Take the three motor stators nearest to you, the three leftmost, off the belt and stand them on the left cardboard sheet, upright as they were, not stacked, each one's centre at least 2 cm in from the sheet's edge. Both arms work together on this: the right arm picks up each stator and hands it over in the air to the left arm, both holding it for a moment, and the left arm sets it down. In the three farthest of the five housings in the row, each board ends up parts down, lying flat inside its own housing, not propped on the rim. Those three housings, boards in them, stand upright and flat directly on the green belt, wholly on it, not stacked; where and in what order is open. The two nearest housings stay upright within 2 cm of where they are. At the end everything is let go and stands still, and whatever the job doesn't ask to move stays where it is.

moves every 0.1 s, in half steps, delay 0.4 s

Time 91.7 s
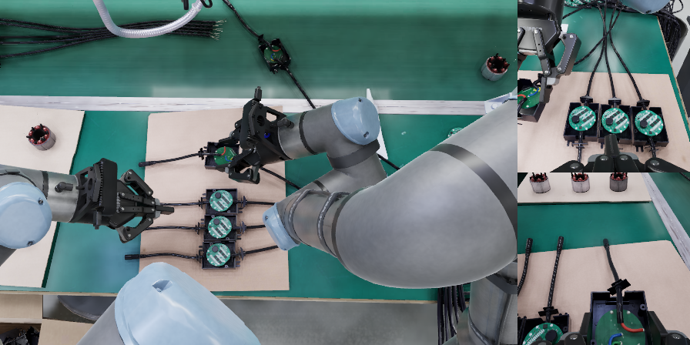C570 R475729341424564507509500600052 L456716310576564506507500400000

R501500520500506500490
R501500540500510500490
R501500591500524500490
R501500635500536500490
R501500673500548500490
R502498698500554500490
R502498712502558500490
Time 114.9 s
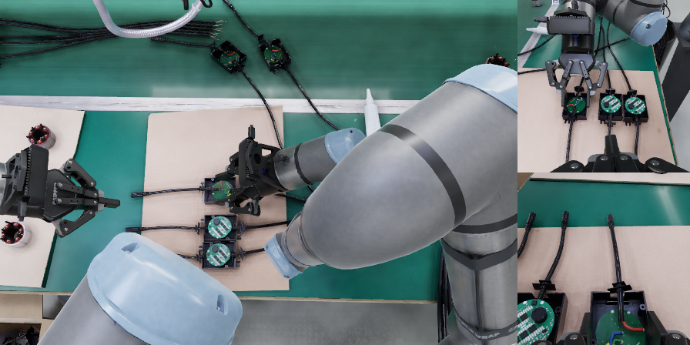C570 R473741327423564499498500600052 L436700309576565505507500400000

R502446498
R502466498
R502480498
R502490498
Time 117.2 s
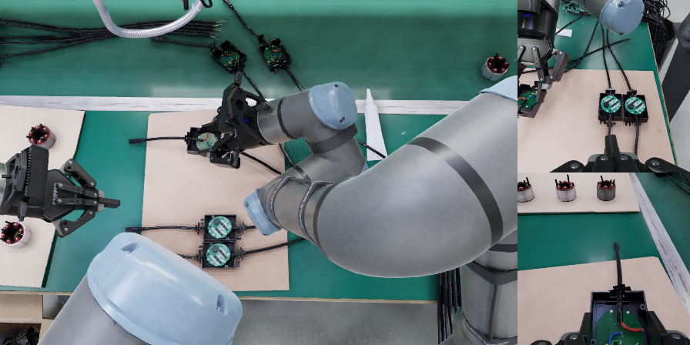C570 R465728352424564510513499599052 L436700309576565505507500400000

R426516704500534500490
R424520702500534500490
R445550664500528500490
R468578627500522500490
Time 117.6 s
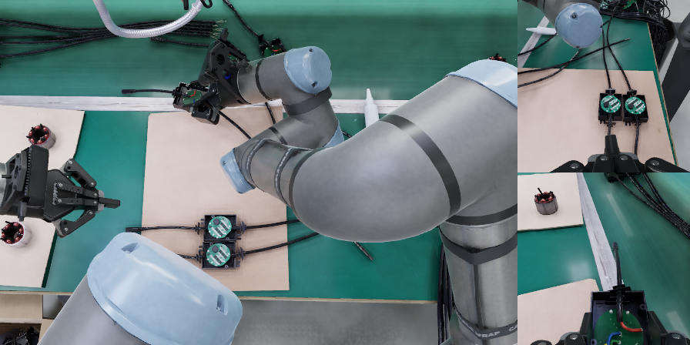C570 R457728377426564521526499596052 L436700309576565505507500400000

R490594577500514500490
R509600541500508500490
R514584520
R513568508
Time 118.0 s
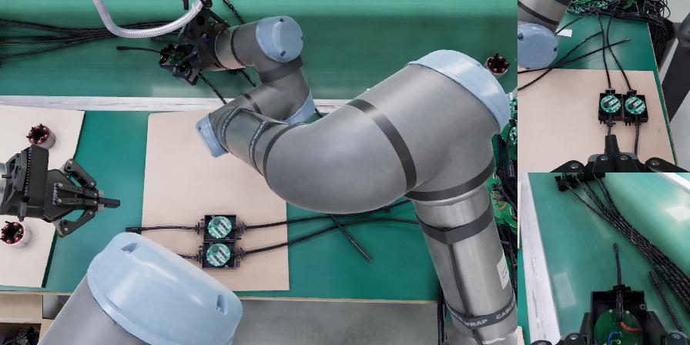C570 R449730400430564531539499592052 L436700309576565505507500400000

R509546505
R506530503
R504518502
R504510502
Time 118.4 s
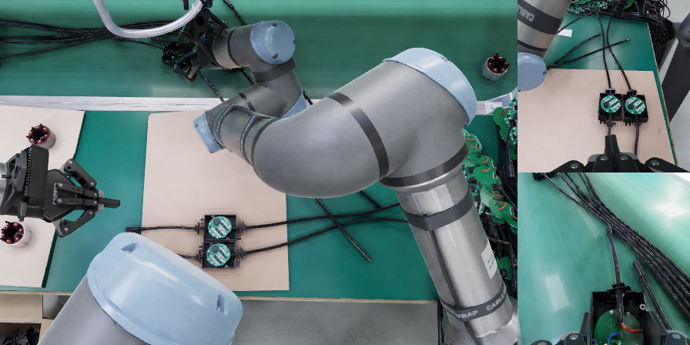C570 R448741407431564534543499590052 L436700309576565505507500400000

R502506502
R502504502
R502504502
hold
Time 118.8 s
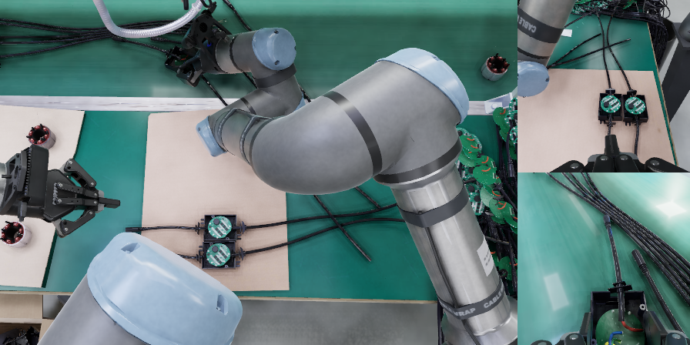C570 R449745407431564534544499590052 L436700309576565505507500400000

hold
hold
hold
hold
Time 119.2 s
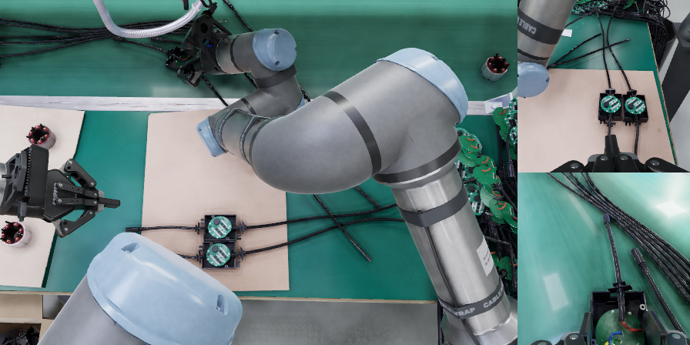C570 R449746407431564534544499590052 L436700309576565505507500400000

hold
R500498500500500500514
R500498500500500500513
R500498500500500500513
R500498500500500500513
R506486497500500500512
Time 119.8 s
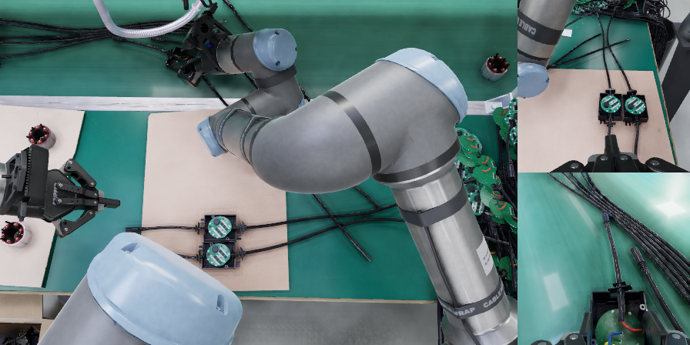C570 R449746407431564534544499590052 L436700309576565505507500400000

R511474493
R537456480
R560444469
R582450460500500500492
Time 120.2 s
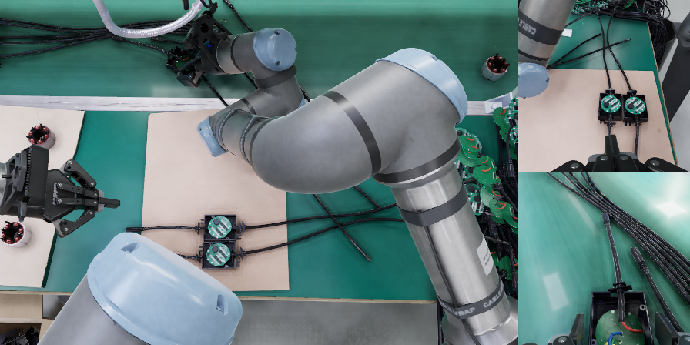C570 R449746407431564534544499590065 L436700309576565505507500400000

R595460453500500500492
R586472458500500500491
R571482465
R547490476
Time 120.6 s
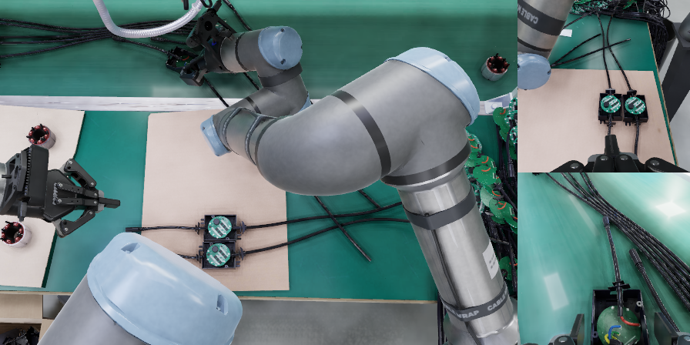C570 R453742406431564534544499590065 L436700309576565505507500400000

R530494486
R515496492
R508496497
R504498499
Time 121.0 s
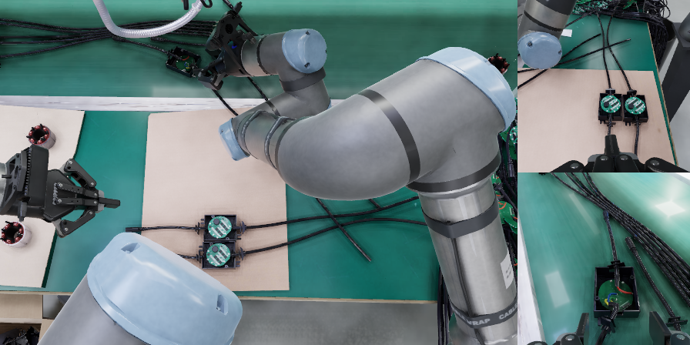C570 R463738401431564534544499590057 L436700309576565505507500400000

hold
hold
hold
hold
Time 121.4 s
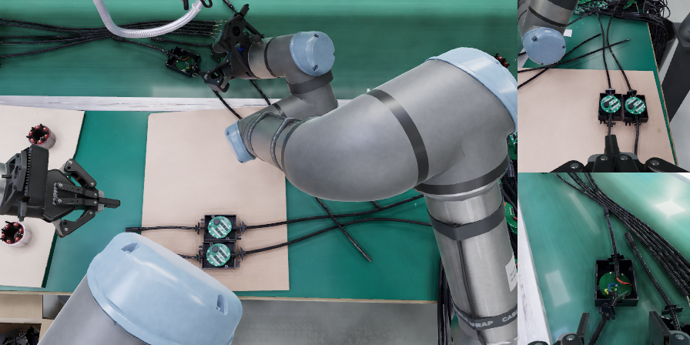C570 R465738399431564534544499590056 L436700309576565505507500400000

hold
R492502497500500500482
R487504494500500500482
R479506491500500500462
R473508489498500500462
R473512489498500500460
R473514487498500500462
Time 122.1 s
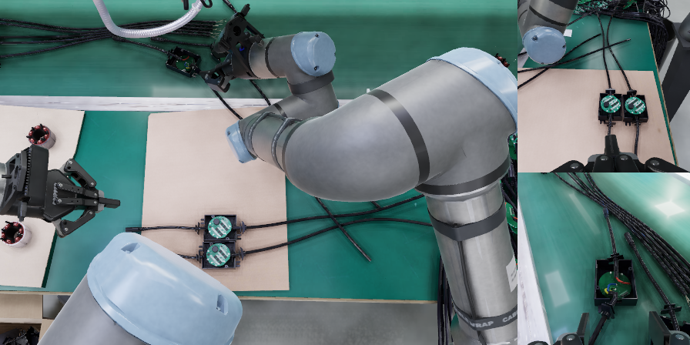C570 R466737399431564534544499590056 L436700309576565505507500400000

R479524489498500500472
R483534492500500500482
R489538495500500500490
R493540495
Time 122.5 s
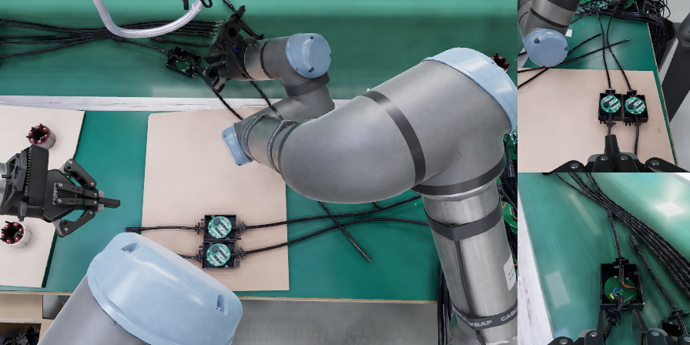C570 R463737398431564534544499590023 L436700309576565505507500400000

R496532498
R496522500
R498514500
R498510500
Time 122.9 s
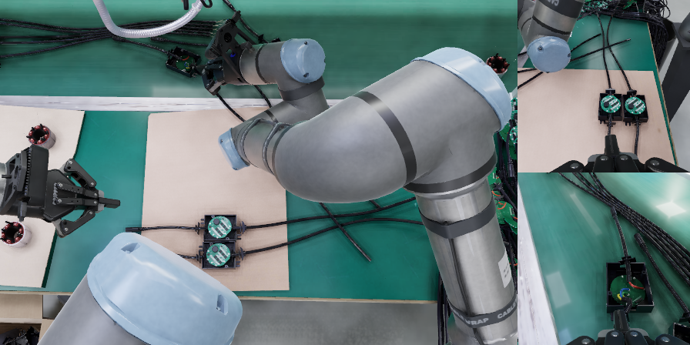C570 R461740397431564534544499590000 L436700309576565505507500400000

R498508500
R498506500
R498506500
R498504500
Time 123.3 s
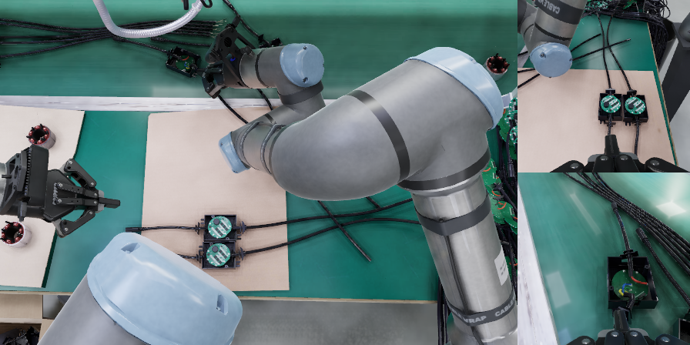C570 R461743397431564534543499590000 L436700309576565505507500400000

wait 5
R502486498 L500500500500500500540
R504472499 L500500500500500500540
R510462499498500500514 L500500500500500500540
R516456502500500500513 L500500500500500500540
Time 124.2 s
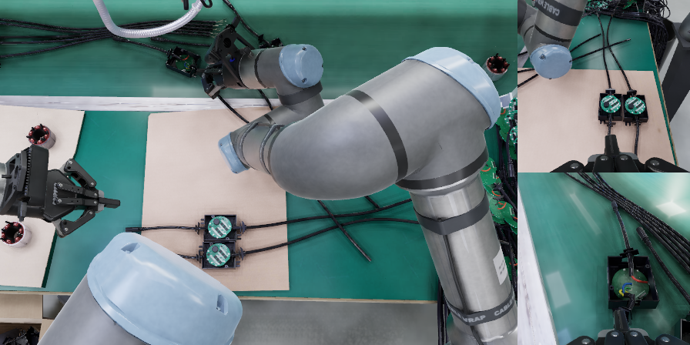C570 R460743397431564534544499590000 L436700309576565505507500400000

R522458503500500500539 L500500500500500500540
R526464505500500500539 L500500500500500500540
R530470504500500500540 L500500500500500500540
R534476504500500500540 L500500500500500500540
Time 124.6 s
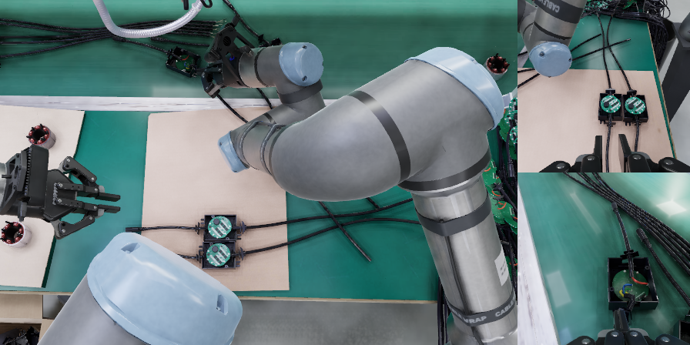C570 R461742397431564534544500590000 L436700309576565505507500400025

R536480504500500500540 L500500500500500500530
R536482504500500500540 L500500500500500500515
R528486503500500500540 L500500500500500500508
R520488502500500500535 L500500500500500500506
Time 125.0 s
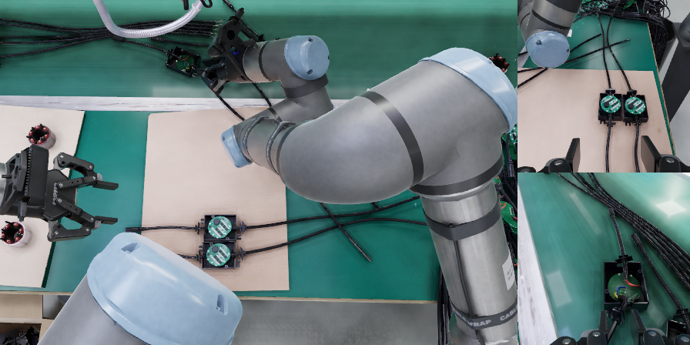C570 R463738397431564534544500590031 L436700309576565505507500400065

R512490501500500500527 L500500500
R506492501502500500514
R504494500
R504494500
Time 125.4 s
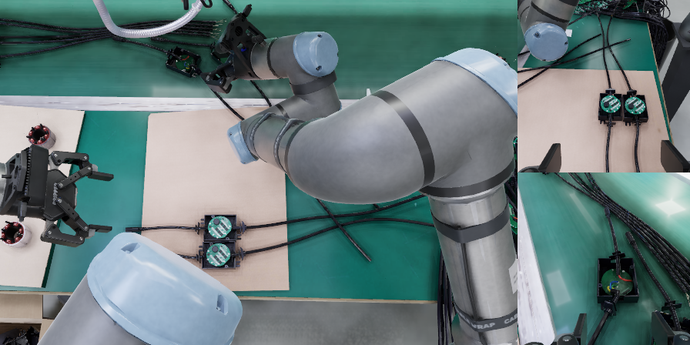C570 R467736398431564533544500590067 L436700309576565505507500400087

R504494500
R502494500
hold
hold
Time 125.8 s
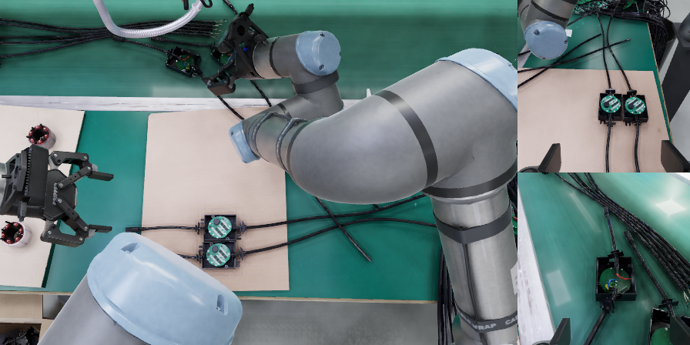C570 R468736398431564534544500590087 L436700309576565505507500400087

hold
hold
hold
hold
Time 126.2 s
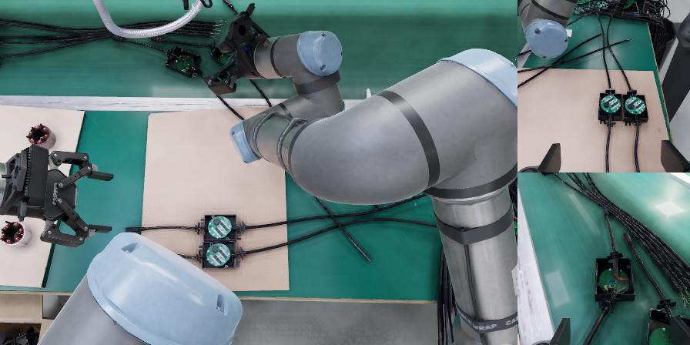C570 R468735398431564534544499590087 L436700309576565505507500400087

hold
hold
hold
hold
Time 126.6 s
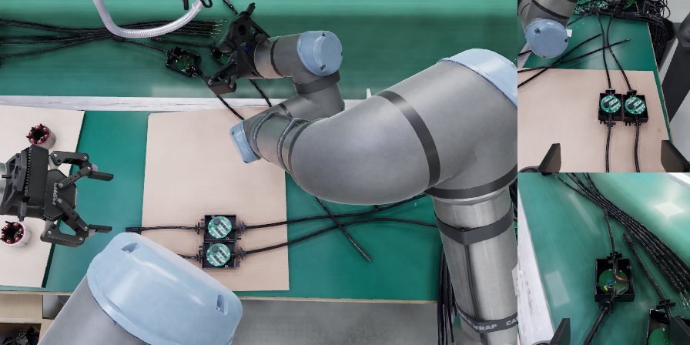C570 R468735398431564534544499590087 L436700309576565505507500400087

hold
hold
hold
hold
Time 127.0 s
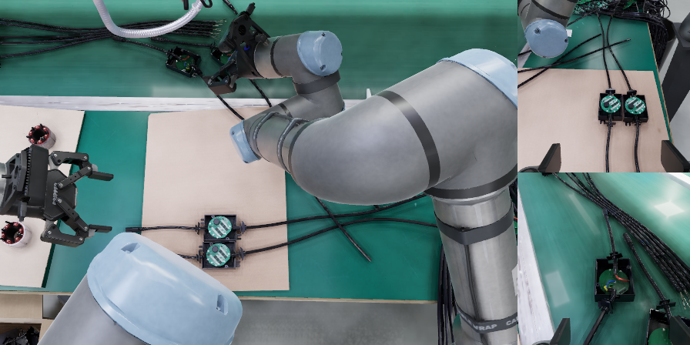C570 R468735398431564534544499590087 L436700309576565505507500400087

hold
hold
hold
hold
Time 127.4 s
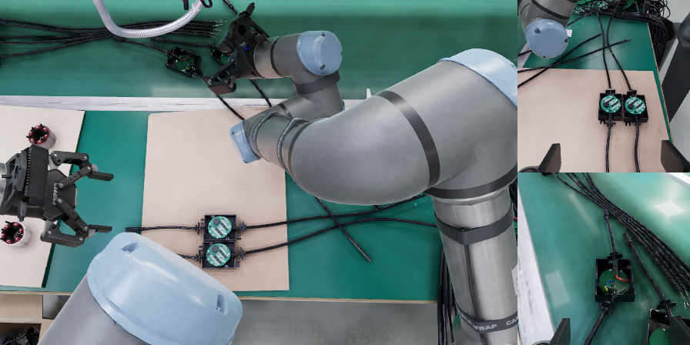C570 R468735398431564534544499590087 L436700309576565505507500400087

done
